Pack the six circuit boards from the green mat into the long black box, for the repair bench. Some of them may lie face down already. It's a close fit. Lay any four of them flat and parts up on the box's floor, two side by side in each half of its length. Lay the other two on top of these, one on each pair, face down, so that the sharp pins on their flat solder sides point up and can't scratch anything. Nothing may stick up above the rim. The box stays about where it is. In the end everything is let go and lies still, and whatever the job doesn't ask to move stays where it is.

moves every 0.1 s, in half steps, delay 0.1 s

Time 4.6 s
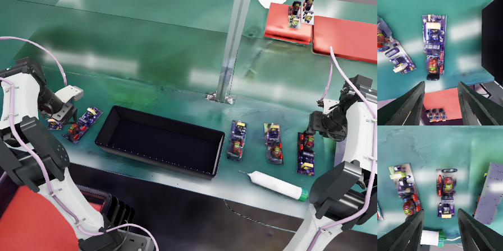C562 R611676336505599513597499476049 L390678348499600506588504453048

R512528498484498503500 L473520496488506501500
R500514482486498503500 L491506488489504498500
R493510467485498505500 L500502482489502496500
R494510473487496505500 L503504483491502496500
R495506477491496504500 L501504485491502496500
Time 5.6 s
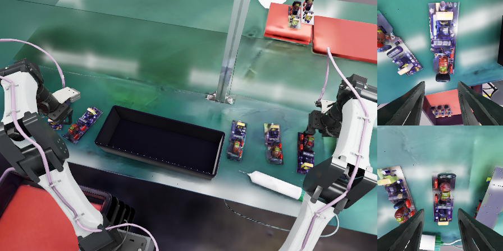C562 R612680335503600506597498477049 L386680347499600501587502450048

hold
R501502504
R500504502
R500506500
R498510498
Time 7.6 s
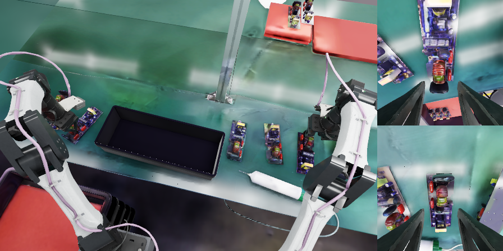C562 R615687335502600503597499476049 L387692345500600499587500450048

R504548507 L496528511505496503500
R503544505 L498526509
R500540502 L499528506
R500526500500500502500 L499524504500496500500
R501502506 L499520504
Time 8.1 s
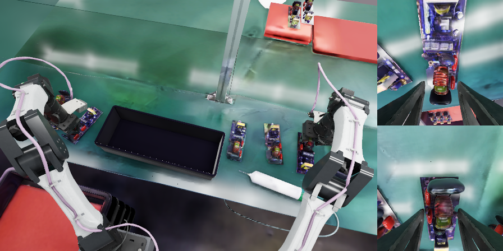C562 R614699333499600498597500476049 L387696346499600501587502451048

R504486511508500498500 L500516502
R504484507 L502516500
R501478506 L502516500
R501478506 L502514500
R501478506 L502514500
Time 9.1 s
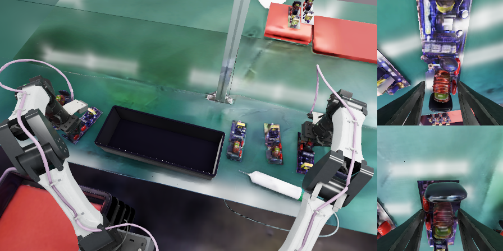C562 R615699334500600500597500476049 L387698346499600501588501452048

R498484502
R498486502
R498490500
R498496500
hold
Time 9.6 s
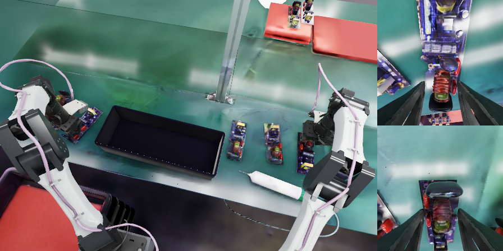C562 R615697335501600502597500476049 L387698346499600501588501452048

hold
hold
hold
R500502500498500500460 L500498500500502500460
R500502500498500500460 L500498500500502500460
R500504500500500500470 L500498500500502500471
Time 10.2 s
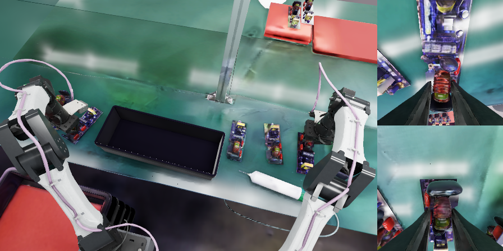C562 R615695335501600503597500476022 L387698346499600500588501452023

R497514495496500501479 L498498502500500500478
R494518493496500501479 L498498502500500500478
R498510498498500500479 L498498502500500500478
R496478493 L503476495498502498490
R493450487 L507456486493500497490
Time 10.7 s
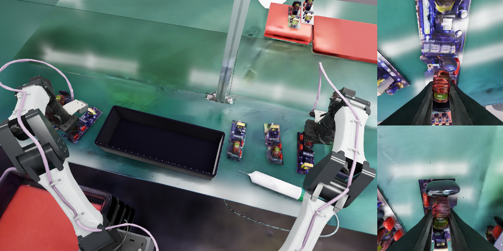C562 R615697335500600502597500476022 L387698346500600500588500452023

R475412489500492498490 L509420484493500497490
R460378492504484497490 L511390483493500497490
R427366495507470494490 L509370484498500498490
R391366496507458494490 L509360484
R361382488505450495490 L515368485502508500490
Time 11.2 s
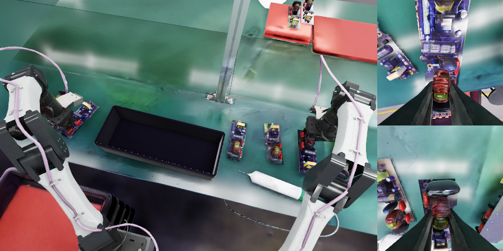C562 R607682333500600501599500486022 L386682347499600499588500452023

R354404488503448495490 L522374487504514501490
R357426483503448495490 L542412485502528500490
R366436485505450495490 L561432489500542500490
R366450485507450496490 L580450493500554500490
R363458490509448496490 L589452498502562502490
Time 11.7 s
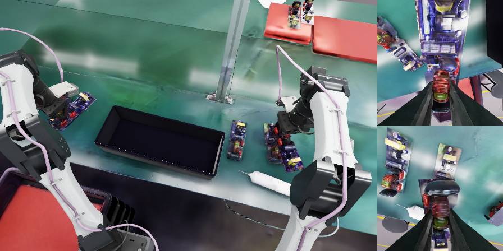C562 R576668330500600502598500521022 L391671347499600499579500439023

R357470491511446496490 L591452495504564501490
R355480492511446496490 L583452497509564502490
R355484490510446498490 L579456498511564504490
R355484490510446498490 L580458500511564504490
R357484489510446500490 L582460501513566501490
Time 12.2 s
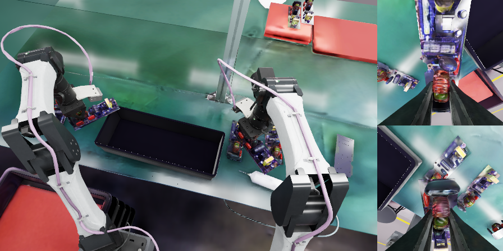C562 R545667326499600503583499555022 L409670347500600496550497413023

R356484487510446500490 L582460503513566501490
R358484485510446500490 L582462499511564502490
R356484485508446500490 L582462499510564500490
R355486490508446500490 L582464499510564500490
R353494492506446501490 L581466497510564500490
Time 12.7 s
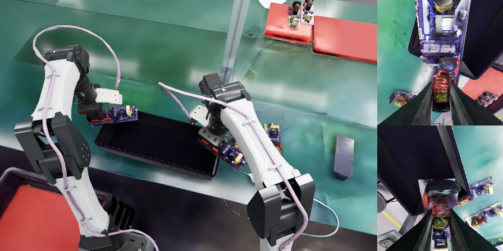C562 R514664322496600508557496582022 L425670348499600497511498401023

R360514486502448498490 L579474498510560500490
R367522481497450496490 L577482496510558500490
R397518487497462496490 L560488494510544498490
R423512496500474498490 L543488491508532498490
R465508497500486498490 L523478493508518498490
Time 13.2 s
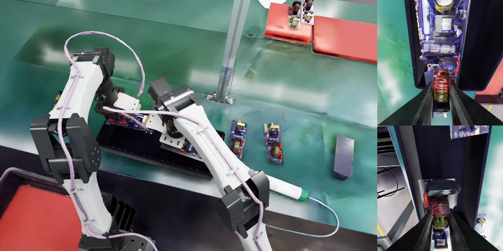C562 R487665320493599509529493595022 L439673348499600497479497402023

R491508498497494496490 L513470495510510498490
R504508497 L505466495510506498490
R502508500 L507466492508504498490
R501510504 L506466489508504498490
R499512504 L506466489508502498490
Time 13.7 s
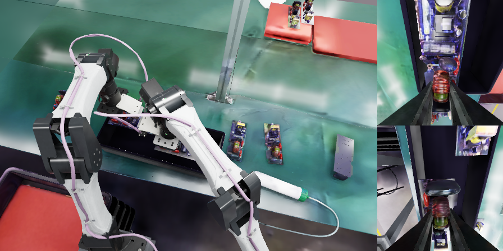C562 R486664320493599508527494596022 L439674349499600499476498403023

R499510504 L506468491506502499490
R499506504 L505478495
L505494495
L505502497
L504502497
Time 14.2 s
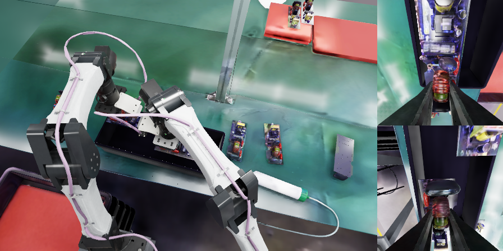C562 R485666320494600508527494596022 L439669348499600502475502403023

L504504497
hold
hold
hold
R498520502502502500490 L502522512504500497490
R499540506 L506542519506500499490
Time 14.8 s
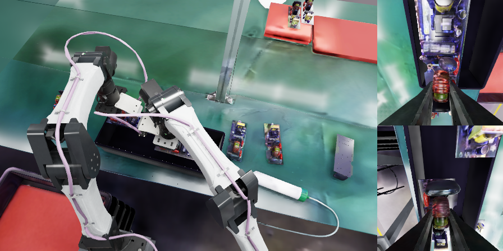C562 R485666320494600507527495596022 L440669348499600502475502403023

R503572504500504498490 L509572525506502499490
R501576506502506498490 L512594526
R498570509506506501490 L510604529
R494560509509506504490 L508610527502500500490
R493552508509506504490 L503598524
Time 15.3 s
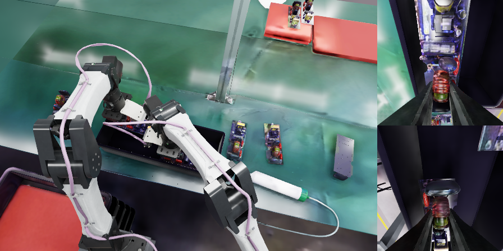C562 R487688318500600499527501596022 L442683349500600502473502404023

R495538505509504504490 L500584518
R493518508511504506490 L501564512502498500490
R495512507509504504490 L500552508
R497500505507504505490 L499544506498498500490
R496500503505504503490 L500540502
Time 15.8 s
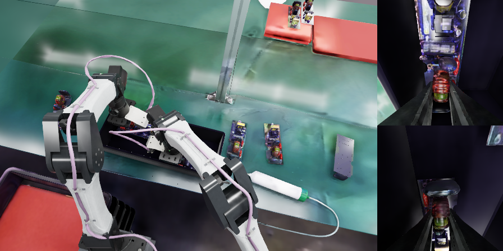C562 R488695317501600500527500596022 L442691350500600503473503404023

R498500500505504503490 L500536500
R498500500505504503490 L500530500
R498500500505504503490 L500528498
L499528496
L499528496
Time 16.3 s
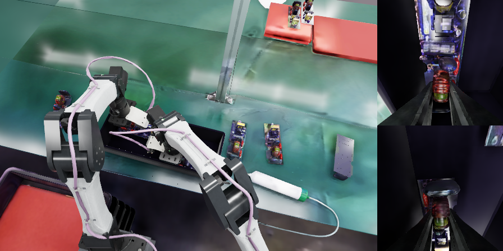C562 R488695317500600500528500596022 L442693351500600503473503404022

L499526496
L498516498
L498506500
hold
hold
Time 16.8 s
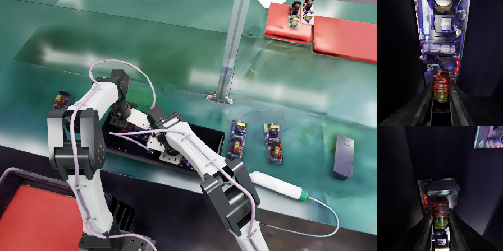C562 R488695317500600502529498596022 L442696350500600501473501404022

hold
hold
R500500500500502500514 L500498500500500500514
R498500500500502500509 L500498500500500500508
R498500500500500500507 L500498500500500500507
R502498498
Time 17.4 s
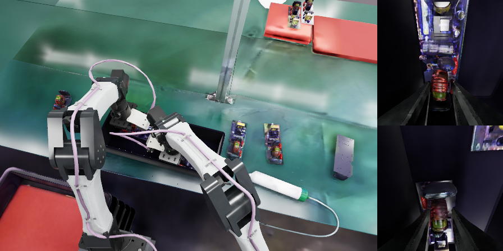C562 R487696318499600504530497595030 L442696350500600501474501403031

R503498495
R503498495
R503498495
R508482490495498497500 L499486496498502500500
R509464486493498495500 L500474490496502499500
R512432491495502497500 L499448488494500499500
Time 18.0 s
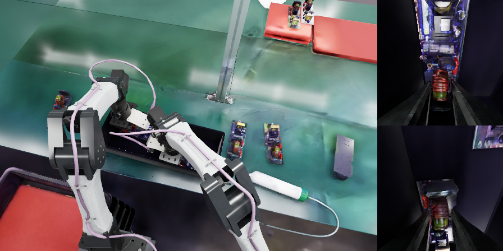C562 R488694317500600501530499595030 L442696350500600500474500403031

R516404497500504500500 L499422488496498499500
R549406502503516504500 L514402489498488498500
R580412504505528505500 L527392484498478498500
R624430505505542505500 L559398477500464498500
R646452506505550505500 L586412470499452496500
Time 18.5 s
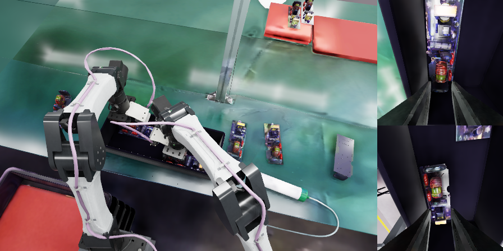C562 R498679318499600504540497592030 L445683350500600500481500402031

R653472501503552505540 L602428462495444497500
R648480504505550505540 L607436463495438495500
R642482507508550507540 L606440468497434496513
R639482510508550507519 L603440466497432496513
R641486509509550506511 L604446470499432496508
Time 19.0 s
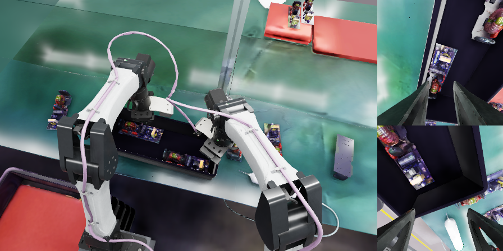C562 R532675317500600503569498572087 L468674345502600498510498401043

R641490509509550506500 L606454472501430494500
R642494505507550505500 L606468472501430494500
R642494505509550504500 L608478471499428494500
R642496505509550504500 L609482475499428494500
R642496503509548504500 L610490477497428496500
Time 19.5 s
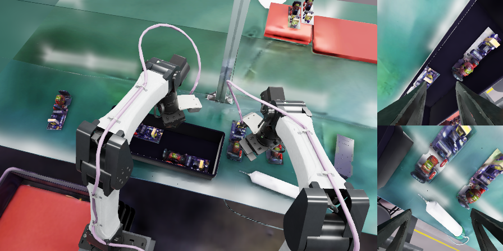C562 R564674318501600506590497543088 L492668339506600501545499410043

R642494505509548504500 L608502477495428497500
R641494509509550502500 L605510476494430499500
R642496515509550502500 L603510474494430499500
R643508511503550504500 L603506476496430499500
R642522505499550506500 L604504478496430499500
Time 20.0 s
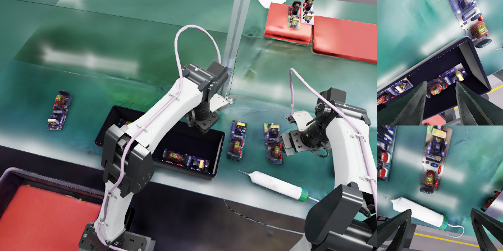C562 R595672318504599511599495509088 L516667334509600503573495432043

R641526501499552506500 L604506478498430498500
R639528500499552506500 L598520481498434500500
R636530498499552506500 L590536483498438500500
R633532499499550506500 L578558490498446502500
R628534496497548507500 L564576493499452504500
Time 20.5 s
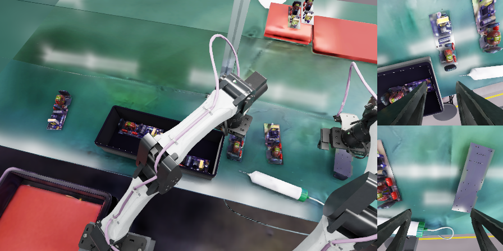C562 R627674318508599511597495474088 L540670329514599505591489460043

R600530499499538504500 L542570497499464506500
R574528503501528504500 L529556504501474506500
R530524498497516505500 L515528513507484505500
R506520501497508505500 L504512518507490503500
R491520498495502505500 L497506515507494505500
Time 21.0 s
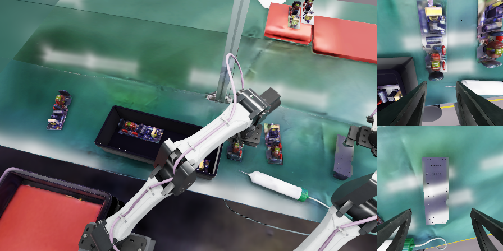C562 R643676319511599512590495457088 L546680326511599503596490473043

R492520500495502505500 L497504515507496505500
R494520501 L495508513507496505500
R496518503 L492514510506496507500
R497518505 L491516506504498507500
R499514504 L497498507
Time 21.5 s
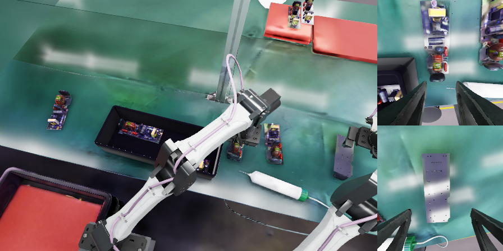C562 R643678318509599510590496456088 L545681327509600505596493474043

R499506504 L501496506
L503496504
R502496502 L504496501
R502496502 L504496501
R502496502 L504496501
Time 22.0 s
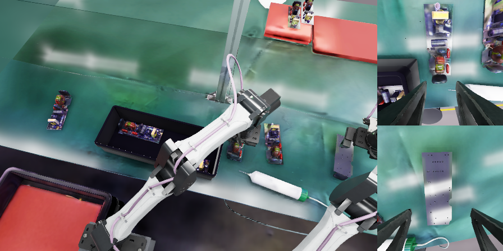C562 R642679319509599510590496457088 L545681328508600506597494475043

L504496499
L502500500
R500504498 L499506496
L497506496
L498506498
R500504498 L497506496
L498522500496498503500
L501538504495498503500
L501564504493498506500
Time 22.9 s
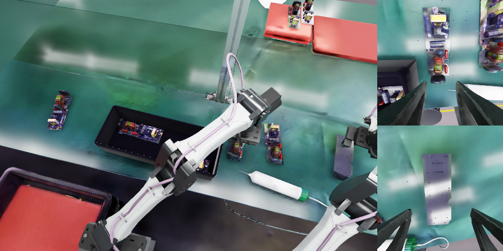C562 R642678319509599510590496457088 L545681328508599507596494474043

L501580506491498508500
L501570506493498506500
L501560506495498503500
R500496500 L503538505496498501500
R500494502 L503528505
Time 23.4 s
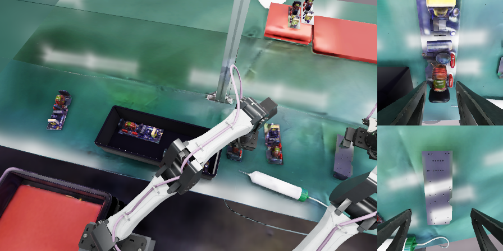C562 R642680318508599509590497457088 L546695328503600502597498475043

R502492502 L503522505
R503488504 L501518504498498500500
R503488504 L498510502
R503488504 L498506502
R503488504 L496502501
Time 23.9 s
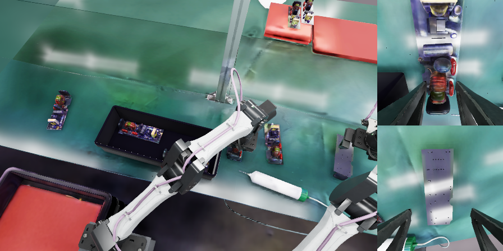C562 R642680318507599508590497457088 L546698329503600502597498475043

R503490504 L496498501
R503490504 L496498501
R503490504 L496498501
R502490502
R500496500
hold
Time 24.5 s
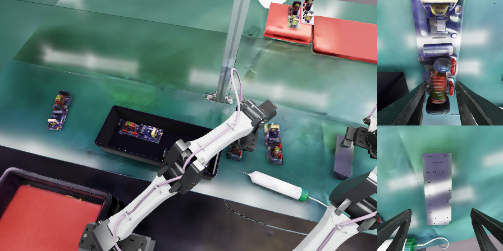C562 R642679319509599510590496457088 L546698329503600502597498475043

hold
hold
hold
hold
hold
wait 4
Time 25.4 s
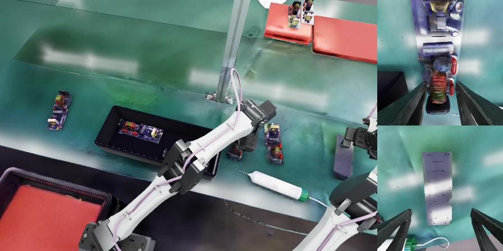C562 R642679318508599509590497457088 L546698328503600501597498475043

hold
L500500500500500500460
L500500500500500500460
L498502500500500500465
L502502502500500498479
L502502502500500498478
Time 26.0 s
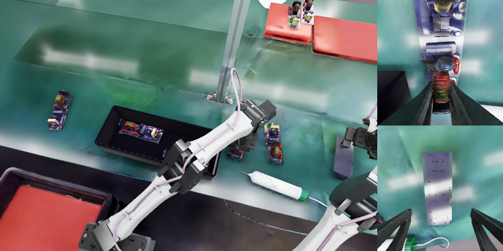C562 R642679318508599509590497457088 L546698328502600501597498475022

L502502500500500498478
L500474500504500497490
L498446498505500495490
L500398498510500488490
L500352500514500481490
L500308502521504473490
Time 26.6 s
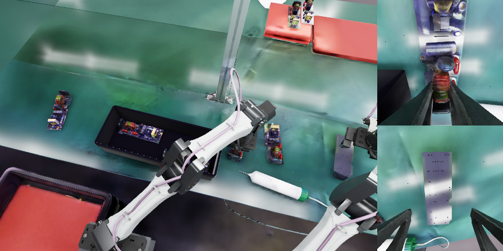C562 R642679318508599509590497457088 L545696327502600501597498475022

L504280507528506468490
L485300505525522474490
L468338505521538485490
L442392508514558499490
L423426512512572510490
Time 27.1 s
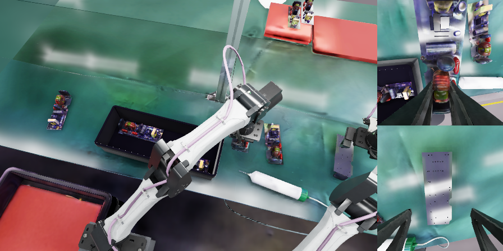C562 R642679318508599509590497457088 L543669327513599508592491462022

L411442515509580512490
L407442513509586512490
L413438512509588506490
L412438508509590504490
L414438510509592502490
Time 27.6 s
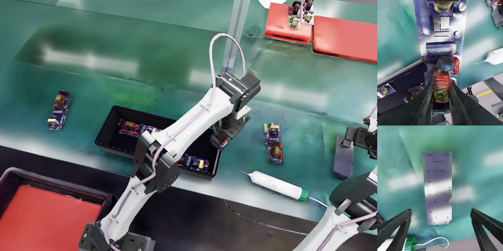C562 R642679318508599509590497457088 L525670329503600500566498425022

L417440513508592498490
L417444515507592496490
L417450511507592496490
L419452513509594494490
L422452516512594491490
